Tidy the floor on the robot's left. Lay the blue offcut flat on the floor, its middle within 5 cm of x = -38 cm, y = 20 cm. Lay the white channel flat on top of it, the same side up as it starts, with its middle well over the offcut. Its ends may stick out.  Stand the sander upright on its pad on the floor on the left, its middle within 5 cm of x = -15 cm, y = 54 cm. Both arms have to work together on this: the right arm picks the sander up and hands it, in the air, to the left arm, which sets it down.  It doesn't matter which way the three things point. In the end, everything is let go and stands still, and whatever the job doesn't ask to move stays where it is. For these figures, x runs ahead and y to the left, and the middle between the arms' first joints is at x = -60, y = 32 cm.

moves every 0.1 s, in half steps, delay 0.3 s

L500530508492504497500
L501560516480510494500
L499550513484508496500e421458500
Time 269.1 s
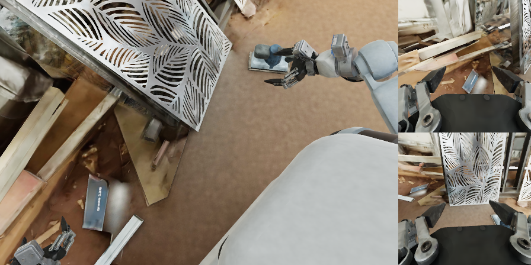C571 R551703376425559528535501594101e640662270 L398700259458556572586500551101e478658130

L496548513484508496500e412446500
L501568513477512494500
L497566514479510496500
L499564516480510494500e417472532
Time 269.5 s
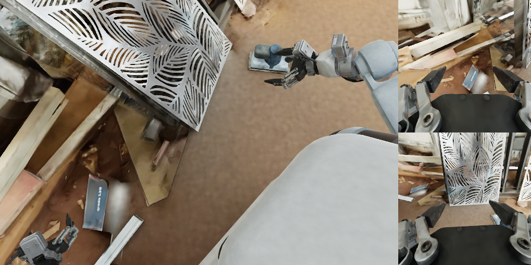C571 R551703376425559528535501594101e640662270 L399710262464565567589502545101e466654132

L499568518477512494500e414474541
L493562513480510497500
L496564516482510496500
L499570518477512494500e432494557
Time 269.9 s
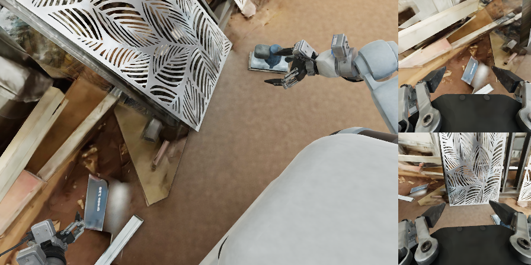C571 R551703376425559528535501594101e640662270 L399724265473576558593505537101e450650138

L494560520480510494500e418468559
L487560513479510499500
L493568516477510497500
L494562514479510496500
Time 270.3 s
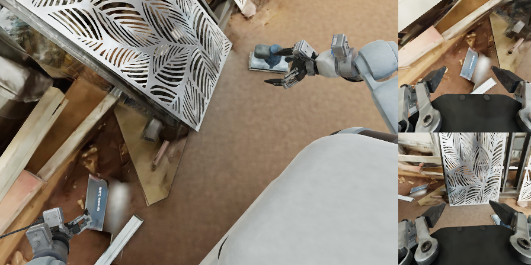C571 R551703376425559528535501594101e640662270 L400737269480585549596506529101e437649149

L489560514479512496500
L492568514477512494500
L490562513479510496500
L487562510477510497500
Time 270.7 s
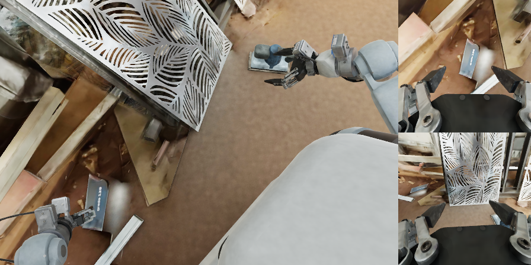C571 R551703376425559528535501594101e640662270 L400751272487592537598506520101e424644164

L486566511477510497500
L489560511479510499500
L484558507479508499500
L487556507480508497500
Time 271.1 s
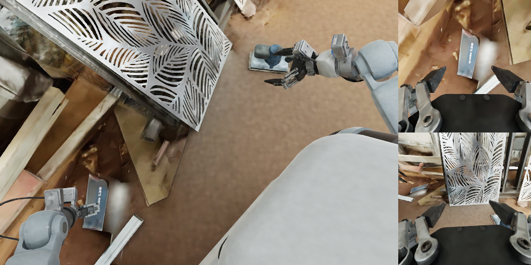C571 R551703376425559528535501594101e640662270 L400764276494597523599504511101e415641183

L486548508484508499500
L486538503487506499500
L487522499492502500500e497488554
L487516501493502501500e499484552
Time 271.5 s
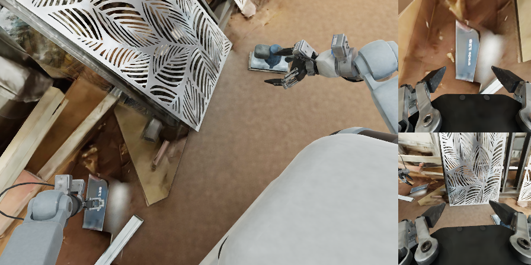C571 R551703376425559528535501594101e640662270 L400775279498599511600502503101e412641202

L487518501493504501500
L493518504493502499500
L493516501494502500500
L494516500494502500500e503488545
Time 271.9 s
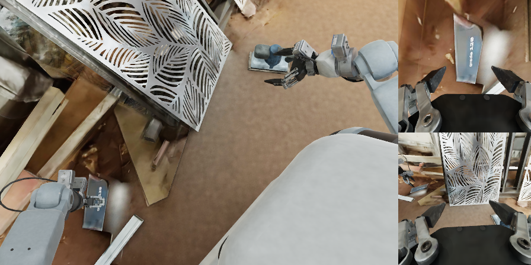C571 R551703376425559528535501594101e640662270 L399780280499600505600501501101e413640213

L499518499494502500500e506484551
L489512500494504503500
L490508499
L493506499
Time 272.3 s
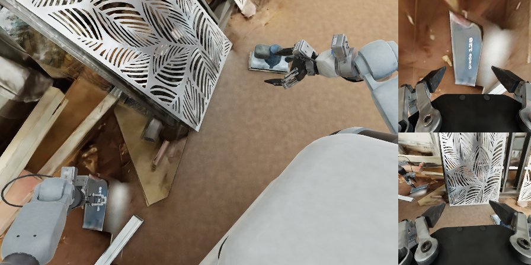C571 R551703376425559528535501594101e640662270 L400783281500600502600500499101e414641220

L499504499e501494516
Le501492516
L494498500
L494498500
